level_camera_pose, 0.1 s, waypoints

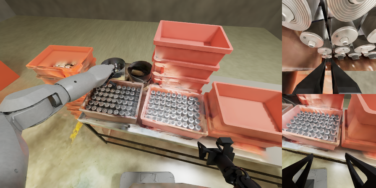R 336 576 124, 2 60 80, 100 -1 -2, 89. L -318 639 587, -54 82 19, -33 0 -94, 14. Base. Camera 743, 0 80 60, 100 0 0
R584644281502560580600499498089 L421660397446582519467500406014 B500500500

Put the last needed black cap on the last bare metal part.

R584644281502559580600499498089 L419660398446582519467500406008
